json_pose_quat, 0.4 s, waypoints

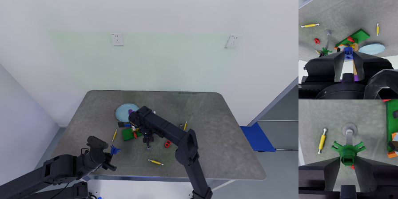R 280 -34 142, 0 -19 -98, 99 10 -2, 22. L 153 161 219, 57 -29 -77, 44 90 -1, 14. Camera -75 -39 849, 70 1 -71, 2 -100 0
{"right": {"position": [0.280, -0.034, 0.142], "rotation": [0.063, 0.666, 0.740, -0.069], "gripper": 0.022}, "left": {"position": [0.153, 0.161, 0.219], "rotation": [0.332, 0.210, 0.916, -0.080], "gripper": 0.014}}

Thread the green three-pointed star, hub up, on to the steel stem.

{"right": {"position": [0.281, -0.032, 0.137], "rotation": [0.063, 0.661, 0.745, -0.062], "gripper": 0.000}, "left": {"rotation": [0.333, 0.209, 0.916, -0.079], "gripper": 0.000}}
